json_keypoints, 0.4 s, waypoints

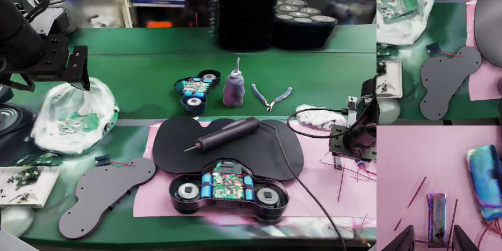R 368 -347 46, 47 -13 -87, -28 -96 0, 32. L 280 263 301, 46 0 -89, 0 -100 0, 98. Camera -116 13 541, 76 4 -64, 3 -100 -3
{"right": {"points": [311.6, -331.0, 150.5, 374.9, -321.9, 45.6, 360.2, -372.1, 45.4]}, "left": {"points": [225.1, 263.9, 408.3, 279.8, 204.4, 301.7, 279.9, 322.5, 301.2]}}

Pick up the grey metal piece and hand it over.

{"right": {"points": [332.0, -336.6, 115.9, 395.2, -328.4, 10.9, 379.8, -378.6, 10.8]}, "left": {"points": [225.0, 263.9, 408.4, 279.7, 204.3, 301.9, 279.8, 322.5, 301.3]}}
